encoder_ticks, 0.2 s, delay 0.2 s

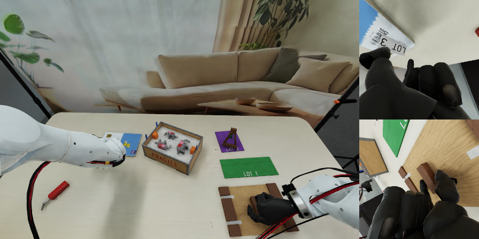R joints -48 -14 2 -86 -125 1 -59, 299 -300 18, 26 2 -97, 7 -100 0, 35, tips -10 -130 194, -8 -173 192, -20 -127 109, -5 -129 101, 11 -125 93. L joints 3 -66 60 -71 -113 34 69, 549 384 69, 55 -1 -83, 4 100 2, 44, tips -32 107 193, -32 162 189, -33 122 110, -15 126 104, -3 128 97. Camera 82 -11 704, 72 1 -70, 0 -100 -1
1498,1885,2067,1064,624,2056,1382,35,-10,-130,194,-8,-173,192,-20,-127,109,-5,-129,101,11,-125,93,2087,1298,2733,1244,766,2438,2834,44,-32,107,193,-32,162,189,-33,122,110,-15,126,104,-3,128,97

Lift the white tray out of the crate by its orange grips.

1516,1961,2082,969,638,2017,1386,38,-10,-130,194,-8,-173,192,-20,-127,109,-5,-129,101,11,-125,92,2046,1293,2764,1191,832,2451,2807,46,-32,107,193,-32,162,189,-33,122,110,-15,126,104,-3,128,97
